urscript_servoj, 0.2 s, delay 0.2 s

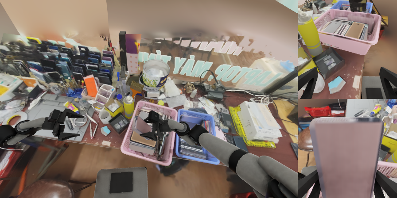R joints -72 83 -101 -107 51 -26 -48, 302 -168 247, 10 87 -48, 99 -15 -7, 67. L joints -34 84 -62 -113 44 -29 -53, 331 140 228, 3 -94 -34, -100 -3 -1, 89. Camera 96 -135 814, 55 -10 -83, -6 -99 8
servoj([-1.2626, 1.4522, -1.7610, -1.8611, 0.8857, -0.4481, -0.8454]) # right
rq_move(65) # right
servoj([-0.5913, 1.4662, -1.0772, -1.9666, 0.7747, -0.5025, -0.9273]) # left
rq_move(3) # left

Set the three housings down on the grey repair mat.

servoj([-1.0576, 1.2100, -1.6757, -1.8415, 0.9774, -0.6593, -0.7506]) # right
rq_move(106) # right
servoj([-0.4344, 1.3199, -1.0185, -1.8333, 0.9952, -0.7235, -1.1046]) # left
